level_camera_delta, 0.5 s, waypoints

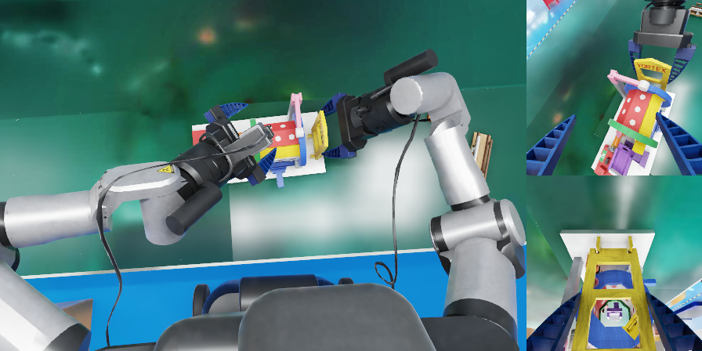R 142 943 243, -51 86 -6, 11 0 -99, 84. L -14 793 213, 52 63 58, 55 27 -79, 102. Camera 1071, 0 99 15, 100 0 0

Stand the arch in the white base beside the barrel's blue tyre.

R499505499499500500459 L500500500500500500501
